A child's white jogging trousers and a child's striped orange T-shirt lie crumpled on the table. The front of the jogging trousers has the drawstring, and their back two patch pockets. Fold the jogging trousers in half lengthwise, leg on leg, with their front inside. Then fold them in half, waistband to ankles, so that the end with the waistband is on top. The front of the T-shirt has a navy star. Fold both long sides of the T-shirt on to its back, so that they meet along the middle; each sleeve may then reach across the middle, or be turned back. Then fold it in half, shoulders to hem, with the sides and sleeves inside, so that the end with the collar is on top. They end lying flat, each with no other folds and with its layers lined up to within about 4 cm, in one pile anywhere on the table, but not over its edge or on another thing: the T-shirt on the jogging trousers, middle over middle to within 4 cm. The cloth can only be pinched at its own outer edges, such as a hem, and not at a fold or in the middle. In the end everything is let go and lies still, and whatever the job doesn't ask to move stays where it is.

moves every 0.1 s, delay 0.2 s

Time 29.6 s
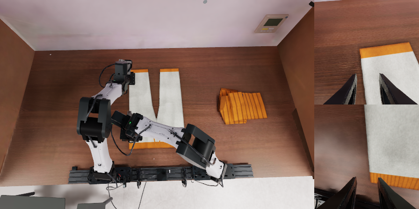C569 R464715289475596490597525497031 L460714383506571570600499493032

R501526504504499492500 L499537488497497504500
R504523500503499494500 L499539486495497503500
R504516499503499496500 L500531486495498503500
R504510497503499497500 L501519489496499502500
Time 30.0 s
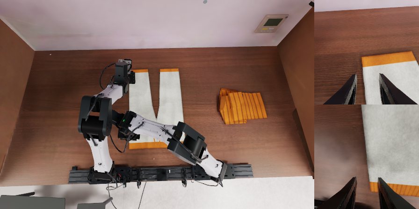C569 R463721291484598489599516497031 L459718385504568574600499495032

R504507496502499497500 L502512490497499502500
R507507495502499496489 L502511490497499502488
R507507495502499496489 L502511490497500502488
R507507495502499496494 L502511490497500502494
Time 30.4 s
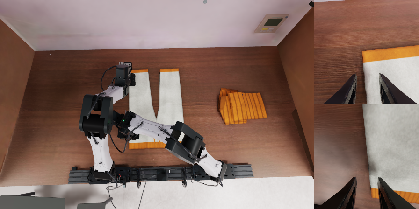C569 R462722291483598490598517496027 L459720384503568573600500496026

R507507494501499496500 L502511490497500502500
R506506495501499496500 L503509492498500502500
R504504497 L503505495
R504503499500499498491 L502502497499500501492
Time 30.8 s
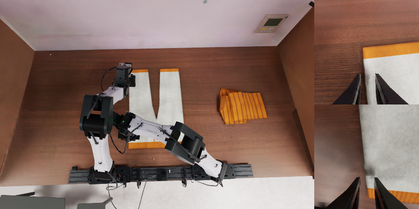C569 R463723291485598491599515497021 L459722382503570572600500496020

R504503499500500499491 L500501499500500501492
R502502499500500499495
hold
hold
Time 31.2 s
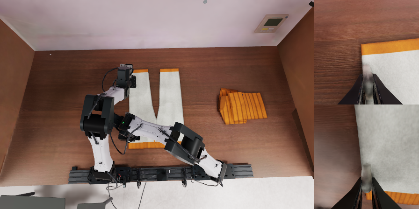C569 R464724290487599491599513498013 L459723382502570572600501496013

R498499500
R498499500500500501487 L501500500500500500487
R499499500500500501487 L501500500500500500487
R499499499499500500489 L500500500500500500490
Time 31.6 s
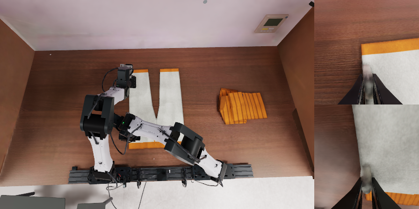C569 R464724290487599492599513498012 L459723382502570572600501496012

R499499499499500500489 L500500500500500500490
R498499500500500501489 L500500500500500500490
R497498500
R499498500
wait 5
R501489499500500504490 L503490501499500499490
R504480499500500508490 L505481501499501498490
R509461498501500515490 L511461504498501496490
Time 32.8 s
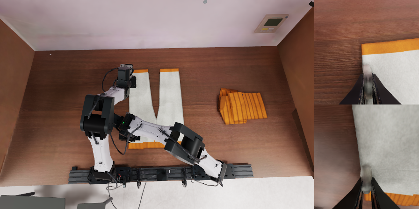C569 R464724290487599492599513498012 L459723382502570571600502496011

R513443498501500521490 L516439508500501494490
R517432501501500522490 L524424512503501493490
R523433504500500520490 L531413517508501493490
R531443503499499514490 L539413517510501494490
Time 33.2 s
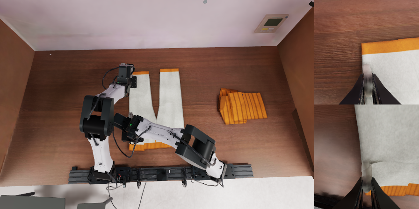C569 R468712289471595493596529497012 L461719379502578563600501496011

R536451502498498510490 L542419514511500496490
R543458501498497507490 L546429511510499499490
R547462501499497506490 L546435509509497501490
R551470501500497505490 L548442510509496503490
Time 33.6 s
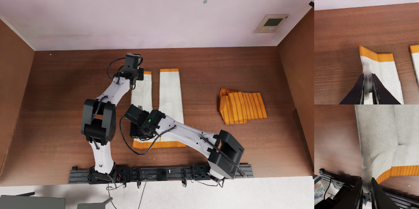C569 R479696290461592492592538495012 L476702382506576565600499492011

R553476501501496505490 L549454510508496504490
R555486501501496505490 L549474510506496506490
R556493500501496505490 L548491508504496508490
R556502499501495506490 L547500507505496510490
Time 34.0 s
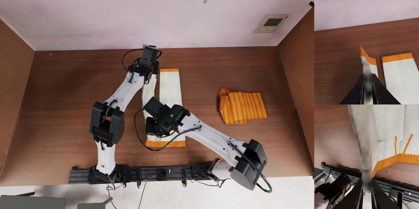C569 R496688292459591492591541494012 L496688384504572570599504490011

R554507499501495507490 L547502507506496511490
R551515498501495509490 L544507507508498515490
R547521497501494511490 L541511508510500519490
R542528495501494513490 L534520507510502523490
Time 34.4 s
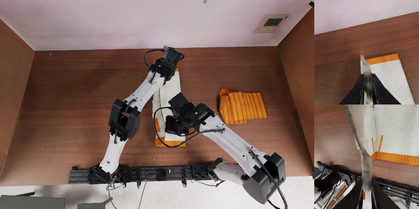C569 R515691293456589492589544492012 L515693384496570571598517489011

R537531496502493515490 L530525506511503525490
R527530497503494517490 L521525506511503527490
R519528497504495519490 L516521507511504527490
R513529497503497520490 L511517507511504526490
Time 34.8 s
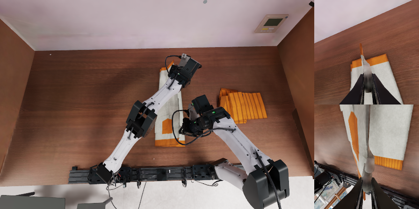C569 R530703293447584490585552489012 L529706385486562577591540485011

R510530496502498520490 L509516507510505526490
R507523496502498517490 L505513506508504523490
R504517495503498515490 L503510504507503521490
R500507497504498511490 L500500504505501514490
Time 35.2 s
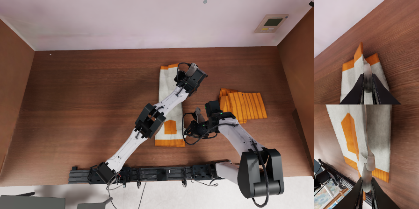C569 R536714293435575490576564487012 L534717386478550583577562484011

R498501497503499508490 L498491504504500508490
R497497499503499506490 L498487505503499503490
R498498499502500505490 L498486505503499501490
R499498499502500504490 L499487504
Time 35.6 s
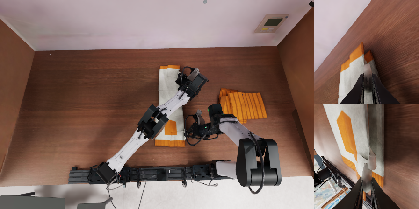C569 R536716293430571491572569489012 L534720386474546585569570483011

R499499499501500504490 L499489504
R499499499501500503490 L499489504
L499492503
L498498501
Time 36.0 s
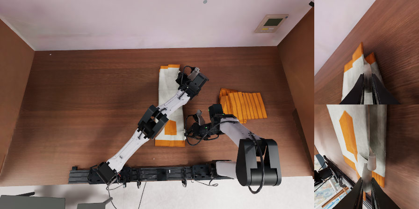C569 R536716292428569491570571490012 L534717386474544586569571485011

hold
hold
hold
hold
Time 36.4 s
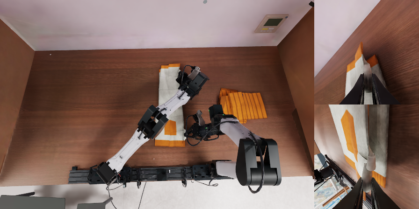C569 R536716292428568491569572490012 L534717387473543586569571486011

hold
R501500500500500500521 L500500500500500500522
R501500500500500500521 L500500500500500500522
R500500500500500500516 L500500500500500500516
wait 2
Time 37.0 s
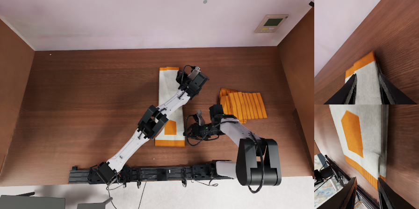C569 R536716292428568492569572490031 L534717387473543586569571486031

hold
hold
hold
hold
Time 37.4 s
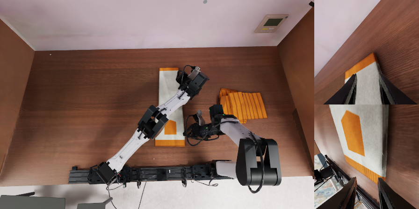C569 R536716292428568492569572490031 L534717387473543586569571486031

hold
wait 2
R506493500502500496500 L503495492496505496500
R513486501505499493500 L505490484492509493500
R515482502513492485500 L496479472485515486500
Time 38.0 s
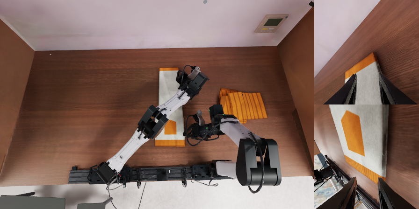C569 R536715292428568491569572490031 L534718386473544586568571485031

R515483507520484479500 L490461466482517477500
R509488507523477476500 L475454464480515474500
R503494504522474475500 L463460466480511473500
R501497502521474478500 L455475463479505478500
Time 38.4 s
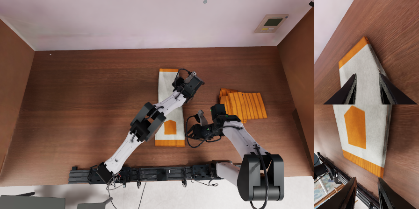C569 R538710291438578493578562507031 L528714373490563577571559461031

R501496502521476482500 L455487458479501483500
R500495503521477485500 L456490453479498485500
R498494504521477487500 L456487454481497486500
R497494503520477488500 L453483456482495486500
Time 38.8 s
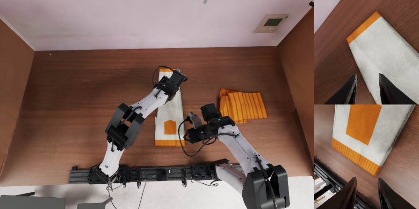C569 R536710288454589494580545540031 L510708361500579561577539450031

R497494503521476489500 L452482457483495486500
R496494504520478492500 L452484456486493487500
R495495503519480495500 L453485455489492488500
R495498501517483499500 L453486454492490490500
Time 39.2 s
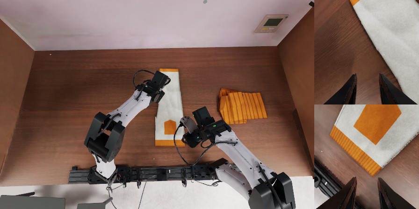C569 R533708286462592499570529565031 L491703347502589546583524450031

R495500498515484502500 L452486454494489491500
R495500496514484504500 L451487455495487492500
R492499495513483505500 L450488455496487493500
R490499494513483506500 L450488456496487493500
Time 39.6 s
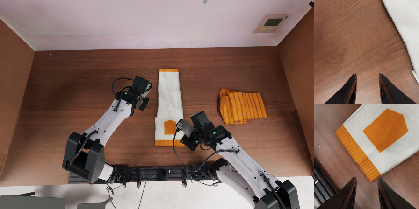C569 R531708286458591508557520580031 L473699332502592540590516459031

R488499493512482507500 L450489455496487493500
R488502492512482514500 L451490456498487494500
R487504491512482520500 L452491456499487496500
R487506489511481527500 L452491456501486497500
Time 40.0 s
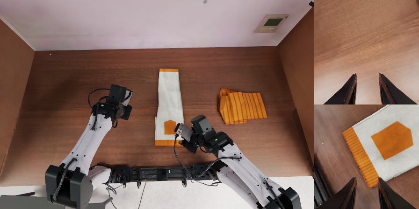C569 R528709285449585512542513590031 L454694318498593537596512475031

R485507488510479532500 L452491457502486499500
R486504487508480530500 L462494464502489499500
R486501484506482526500 L471497472501492499500
R489496487504487518500 L487502483499497498500
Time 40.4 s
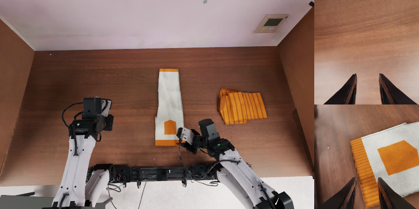C569 R525713284425565512525511596031 L436689304489592538599513495031

R493493491503491511500 L498505491499501497500
R496494495502495506500 L505506495499503496500
R498496499502498503500 L505506495499502496500
R500498500 L505505496499501496500
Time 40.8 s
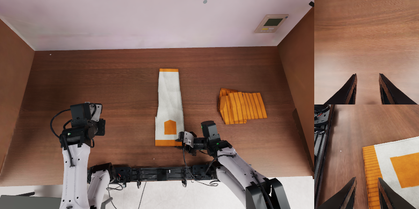C569 R522713281416554505513511599031 L432688301487592538599514499031

L505505496499501496500
L504504497499501497500
L503503498
L502501499
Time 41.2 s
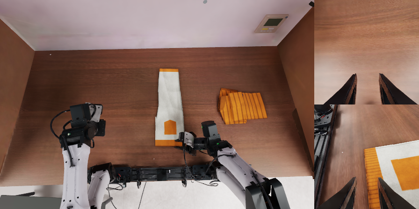C569 R522712281415553505512510599031 L432689300490592537599512498031

hold
hold
hold
hold
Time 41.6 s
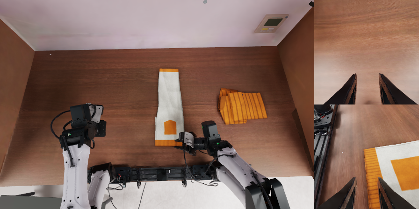C569 R522712281415552505512510599031 L433689300491592537599511497031

R501508501
R503515502499499501500
R503523500
R501527497
R500521496
R500515496
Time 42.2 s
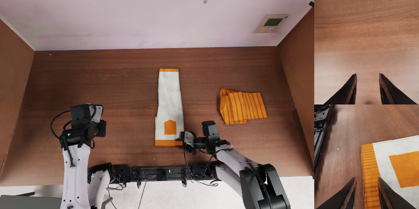C569 R523719283415552506512509599031 L433689300491592537599511497031

R500507497
R500504498
R500502499499500500488
R500502499499500500488
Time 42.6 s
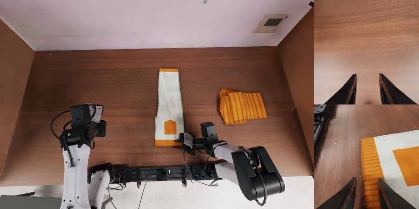C569 R523722282414551504511510599031 L433689300491592537599511497031

R500502498499500499494
R500502499
R500502499
hold
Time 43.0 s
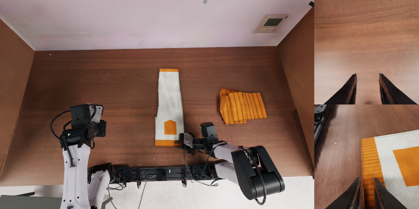C569 R523722282414551504511510599020 L433689300491592537599511497031

R500502499499500500492
R500501500500500500492
R501502500500500499495
hold
hold
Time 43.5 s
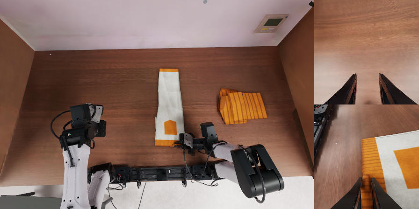C569 R523722281414551504511511599014 L433689300491592537599511497031

hold
R501501500500500499487
R501501500500500499487
R500501501500500499488
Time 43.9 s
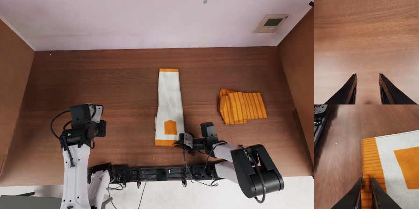C569 R523722281414551504511511599012 L433689300491592537599511497031

R500500501500501499488
R500500501500501499488
hold
hold
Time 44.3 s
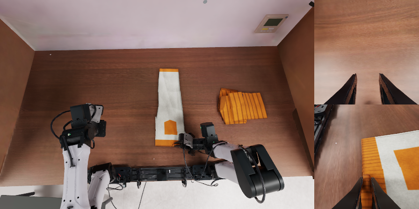C569 R523722282414551504511510599012 L433689300491592537599511497031

hold
hold
hold
hold
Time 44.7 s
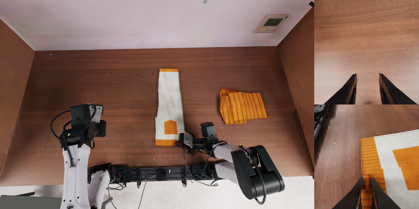C569 R523722282415552505512510599012 L433689300491592537599511497031

hold
R500493496499500500490
R499485494497500500490
R498470493497501500490
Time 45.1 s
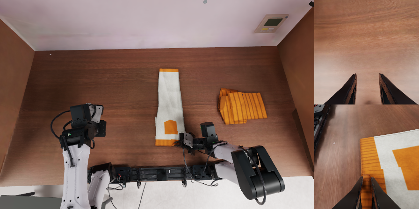C569 R523722281415552504512512599012 L433689300491592537599511497031

R495457495496501501490
R493445502498501502490
R492441504497502503490
R493435505492502504490
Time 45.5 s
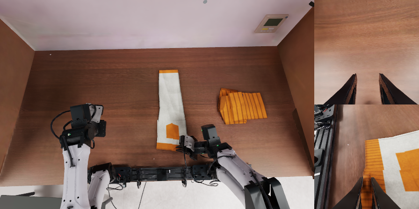C569 R524713275418557500514521597012 L433689300491592537599511497031

R493429504488503505490
R492424507486503507490
R492422507486503508490
R491421507485503509490
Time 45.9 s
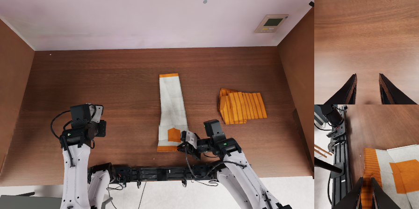C569 R524695274419559494519535592012 L433689300491592537599511497031

R492420508485504510490
R492420509484505511490
R492420509483505511490
R492431523479509513490
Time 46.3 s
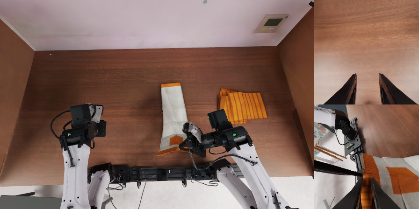C569 R523673273419556484522556580012 L433689300491592537599511497031

R492441537475514515490
R492467552478514514490
R492486560483511513490
R494504560489505510490
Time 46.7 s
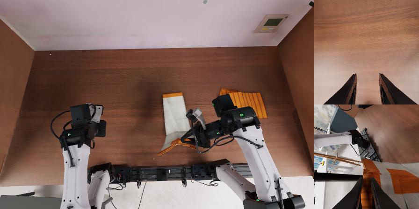C569 R522659282414547479528577558012 L433689300491592537599511497031

R495514560495500509490
R496521559501497508490
R497525559504496508490
R498528558507496507490
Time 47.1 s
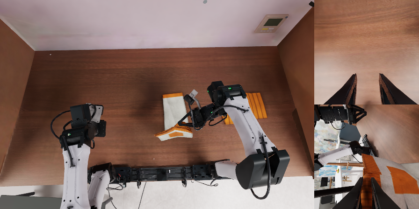C569 R521667299414541472528587542012 L433689300491592537599511497031

R499531557509495506490
R500535555512495506490
R500538555513494505490
R501539551511495505490
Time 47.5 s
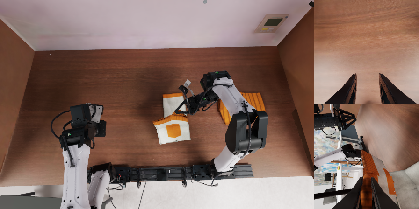C569 R520680314415539466523587543012 L433689300491592537599511497031

R501539547508497504490
R502538541504500504490
R502537538501502504490
R502536539504502504490
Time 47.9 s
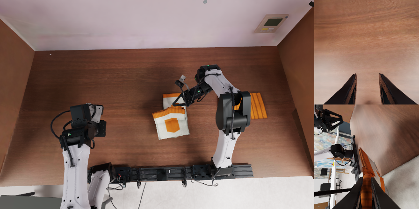C569 R519694327417540462520586546012 L433689300491592537599511497031

R502536540508501504490
R502528537511501505490
R503522532512500504490
R504516522510500503490
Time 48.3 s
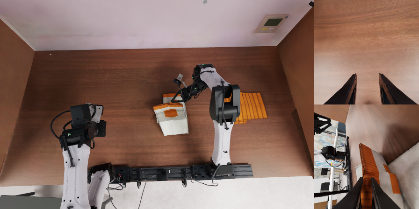C569 R519705336416540462519586547012 L433689300491592537599511497031

R504514514507500503490
R504511510504500502490
R504510509504500502490
R504510508504501502490
